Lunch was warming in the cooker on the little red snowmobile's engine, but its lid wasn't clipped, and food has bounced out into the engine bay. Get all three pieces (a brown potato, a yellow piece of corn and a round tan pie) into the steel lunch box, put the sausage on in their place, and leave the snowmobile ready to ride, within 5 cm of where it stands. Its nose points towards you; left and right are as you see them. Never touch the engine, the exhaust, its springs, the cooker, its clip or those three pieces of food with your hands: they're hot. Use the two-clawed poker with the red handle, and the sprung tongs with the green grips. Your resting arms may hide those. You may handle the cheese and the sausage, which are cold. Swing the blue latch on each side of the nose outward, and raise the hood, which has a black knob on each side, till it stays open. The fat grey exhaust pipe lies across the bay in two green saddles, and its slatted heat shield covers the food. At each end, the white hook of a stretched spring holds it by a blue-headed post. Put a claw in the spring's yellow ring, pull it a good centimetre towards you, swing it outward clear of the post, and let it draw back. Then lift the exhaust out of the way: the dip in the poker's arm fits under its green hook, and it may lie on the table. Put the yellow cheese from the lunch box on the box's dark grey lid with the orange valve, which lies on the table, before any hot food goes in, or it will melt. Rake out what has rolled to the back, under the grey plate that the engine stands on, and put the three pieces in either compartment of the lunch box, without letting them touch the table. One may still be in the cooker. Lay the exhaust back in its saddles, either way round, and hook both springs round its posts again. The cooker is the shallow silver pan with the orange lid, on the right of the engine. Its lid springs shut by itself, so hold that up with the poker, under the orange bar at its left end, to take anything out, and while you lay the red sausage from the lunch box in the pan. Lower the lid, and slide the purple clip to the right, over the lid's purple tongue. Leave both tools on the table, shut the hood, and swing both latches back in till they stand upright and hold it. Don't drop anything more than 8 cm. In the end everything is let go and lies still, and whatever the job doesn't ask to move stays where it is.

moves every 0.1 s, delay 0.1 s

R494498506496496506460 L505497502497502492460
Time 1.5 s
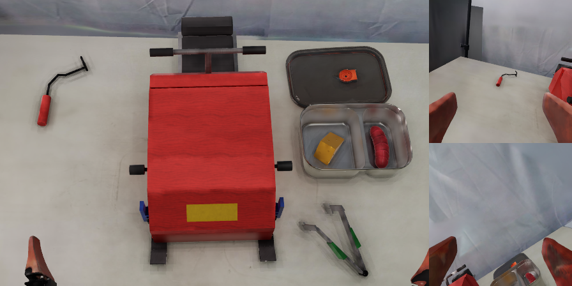C564 R585675296523478595583555493100 L421699301485514598597486517099

R487496512491491511460 L509493505494503485460
R482495517487488514460 L513490507491504478460
R480494518486488515475 L515488508491504475476
R480496519486489516488 L516490509490504475489
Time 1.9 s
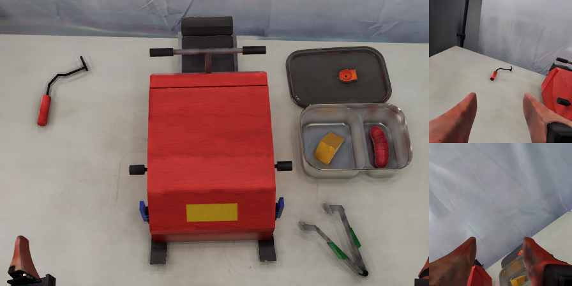C564 R581675300517489598577563494050 L423697302490523597595473517049

R481497519485489517500 L516491510489503475500
R481498518484491516500 L516491511488502477500
R482499518484492515500 L516491511487502478500
R482500518483492515500 L517492511487501478500
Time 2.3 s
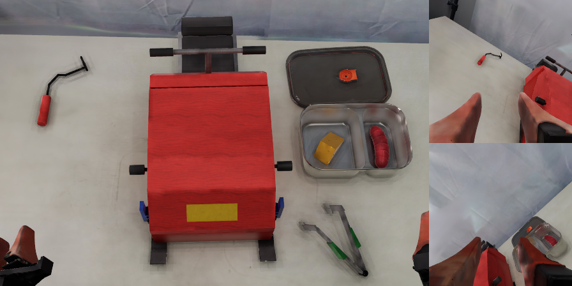C564 R576674306505508600566575490044 L428694305500536593586452519043

R481501518483493517500 L517493512487499477500
R481502518483494517500 L518494513486498477500
R481503518482495516500 L517494514484497479500
R482504518481496513500 L516495514483496480500
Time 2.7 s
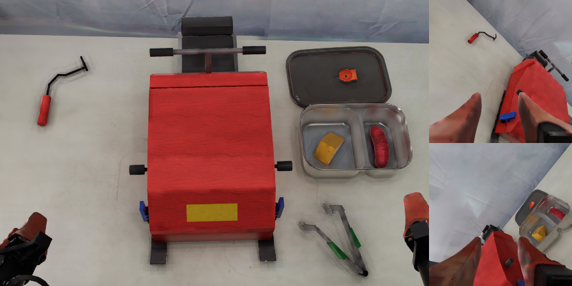C564 R570675312494526596551584480044 L433691308511549586571436528043

R484506517481497511500 L517496514483496481500
R485508517481498510500 L519499514483495481500
R484509517480498510500 L520501515482495481500
R482513516480499511500 L520507515482494482500
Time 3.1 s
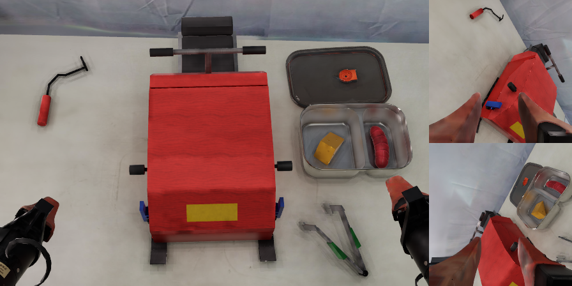C564 R565677318485544588539585464044 L439690313518562576555429544043

R481517516479499512500 L520512515481494484500
R480522515479500512500 L523516515481494484500
R480525514479500511500 L524518515480493484500
R478526513479500511500 L525519514480492485500
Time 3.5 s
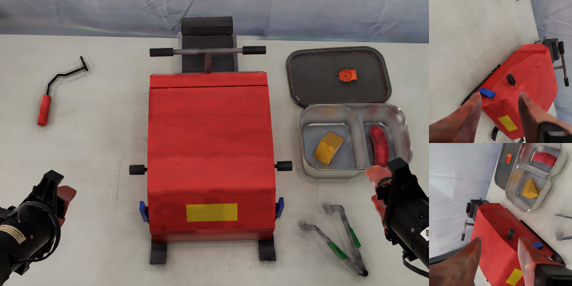C564 R559683323478561576528578445044 L445694318525573563540433563043

R478527512479500510500 L525520513480492486500
R477527510478501510500 L526522512480491488500
R477528509478502509500 L526523511479490488500
R477528507478502509500 L527526509478490490500
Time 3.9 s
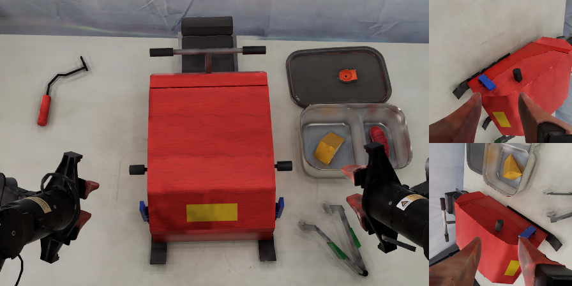C564 R553694327471575559519565426044 L452701322530583547525445580043

R477529506478502508500 L527525508478489490500
R476530504477503507500 L528527506478489492500
R476531503477503507500 L528528505478488493500
R477531501478504506500 L525526502480489494500
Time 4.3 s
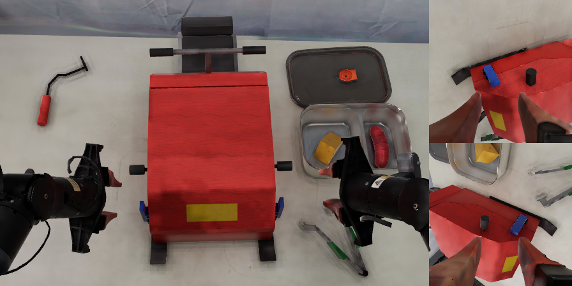C564 R546705330465585540512546412044 L460710325532590530510465593043

R479528500479503505500 L521522501483491496500
R483521499484502504500 L516516499488494497500
R486517499487502503500 L512511499491496498500
R488514498489502502500 L509508499493497498500
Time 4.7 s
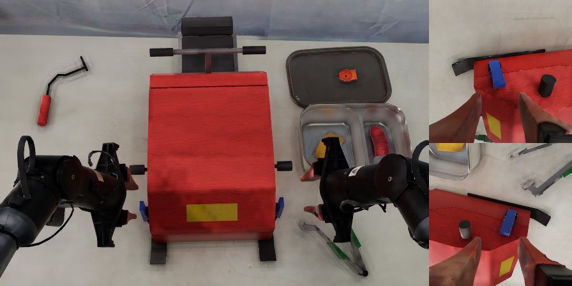C564 R540714330461589523507527404044 L466717326533592519500480598043

R489513498489502502500 L508506499494497498500
R492509498492501501500 L507504499495498499500
R493508498493501501500 L506503498497499499500
R493507499494501501500 L504501498
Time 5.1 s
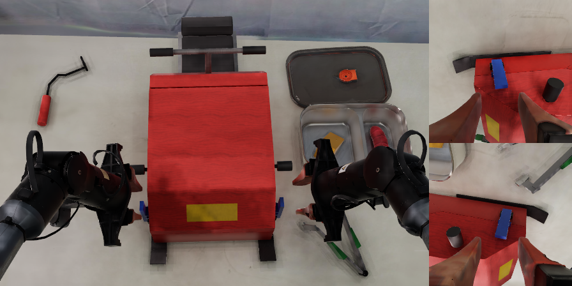C564 R537718330461591515504518402044 L467719326533593516496484599043

R493506499494501501500 L503501498
R495504499496500501500 L501501499
R496501499497500501500 L499501499499500500500
R499500499
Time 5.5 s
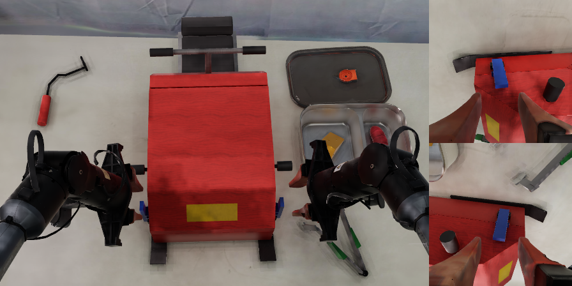C564 R536720330460591512503514401044 L468719326533593516496484599043

R502500500500500500500 L500502499
L500502499
L501501499
L501501498
L500502498
L500502499
L500501499
L501501498
L501502498
L500502498
L500502499
L501502498
L500502498
L500502498
R494512500499500500500 L503513502500501500500
R488524500498501499500 L507525505
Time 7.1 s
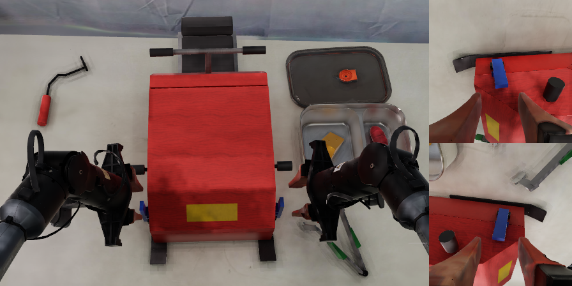C564 R536720329460591511504514401044 L467719326533593516496484599043

R482532501 L508533506
R479533502 L508534507
R485522503 L506523505
R492512502 L504512503
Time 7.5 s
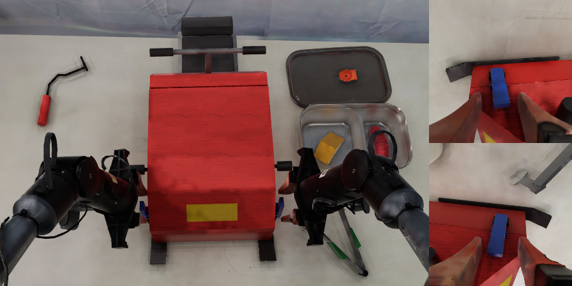C564 R532729329461592510504512401044 L469728327533593515497485599043

R496505501 L503505501
R498503500 L502503500
R498503500500500500495 L502503500500500500495
R498503500499500500495 L502503499500500500495
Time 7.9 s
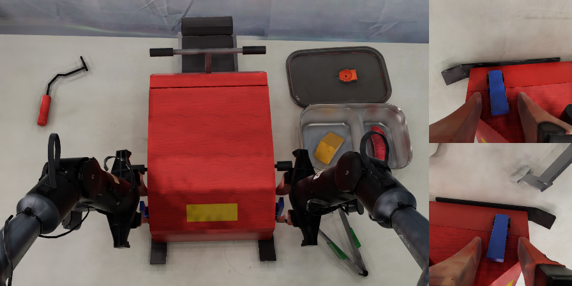C564 R531730330461591510503512401043 L469729328533593516497484599042

R498503500499500500492 L502503499500500500492
R498503499499500500492 L502503499500500500492
R498503500500500500492 L502503500500500500492
R498503500500500500492 L502503500500500500492
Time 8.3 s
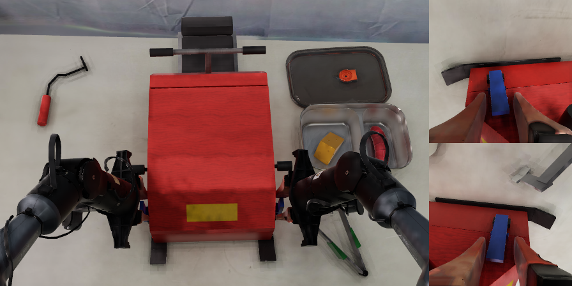C564 R531730330461591510503512401033 L469729328533593516497484599031

R498503500500500500492 L502503500500500500492
R498503499500500500492 L502503500500500500492
R498502499499500500492 L501502500500500500492
R499503498499500500492 L501502500500500500492
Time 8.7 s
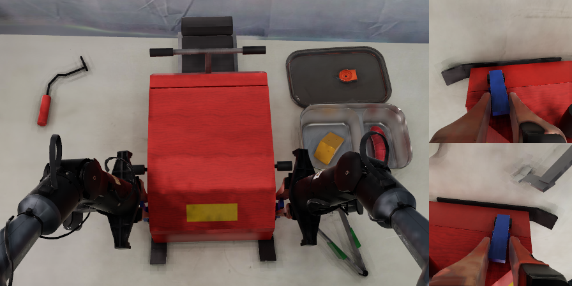C564 R531730330461591511502513401022 L469729328533593516497484599021

R499503498499500500492 L501502500500500500495
R499503498499499500495 L501502500500500500495
R499503497499499500495 L501502500500500500506
R505504496497498506506 L493502501501500494500
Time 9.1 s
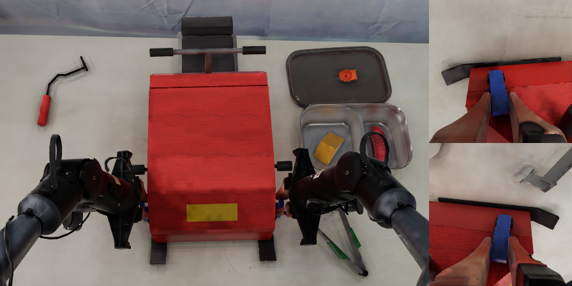C564 R531730331461591511502513401020 L469729328533593516497484599021

R513506496496498513500 L485501502502501488500
R515508497497497517500 L482506499501502484500
R516509497498496516500 L482509497500503485500
R514509497499495512500 L484510497500503488500
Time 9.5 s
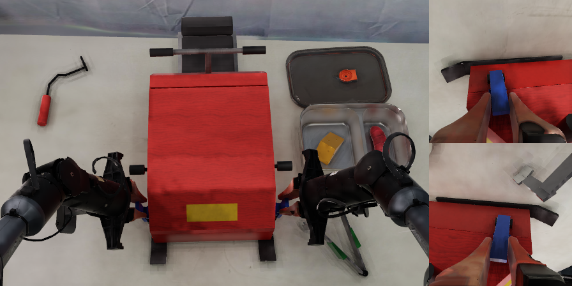C564 R532731331447584510499511401020 L468730328546587516494485599021

R514510497500495510500 L484511497500504490500
R513511497500495508500 L485512497500504492500
R514511497500496507500 L485513497501504494500
R514512497501496506500 L485514497501504495500
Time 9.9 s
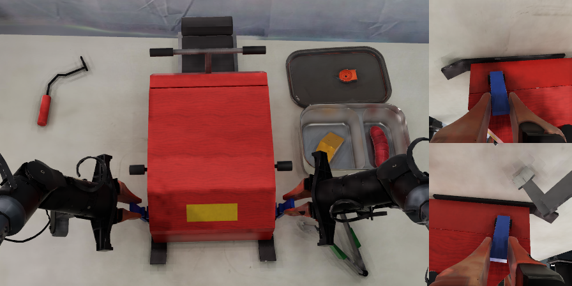C564 R534732331435575508499510400020 L466730328559579515493487599021

R513512497501496503500 L486513497501504497500
R511511497501496500500 L487512497501504500500
R510510497501497498500 L489511497501503503500
R510510497501497497500 L489511497501503504500
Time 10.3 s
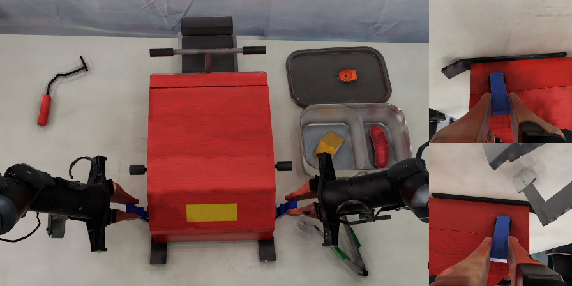C564 R535732331429570507499510400020 L464731327565575514493487599021

R510510497501497496500 L490510497501502504500
R510510497501497496500 L490510497501502504500
R510510497501497496500 L490510497501502504500
R510510497501497496523 L490510497501502504521
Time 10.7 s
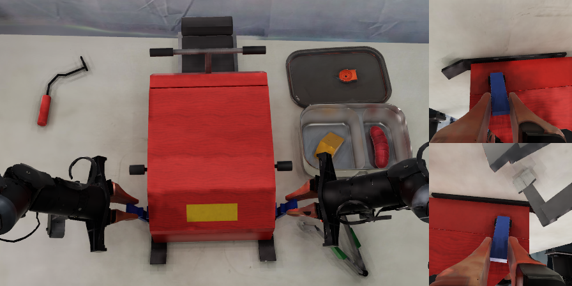C564 R535732331429570507500510400020 L464731327565574514493487599021

R510509497501497496523 L490510497500502504521
R507508497500498497514 L493507498500502503513
R501503498 L497501498
R499501498 L498500499
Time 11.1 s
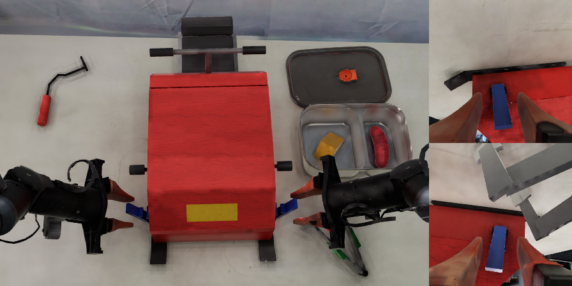C564 R538735330432573506503511401041 L462734327562577514495485599041

R499500498 L498500499
L498499499
R498498501501500500500 L500498499
R497497504503499500500 L501496499500502499500
R497497503 L501496499
R497496502 L500496499
R496496502 L501496499
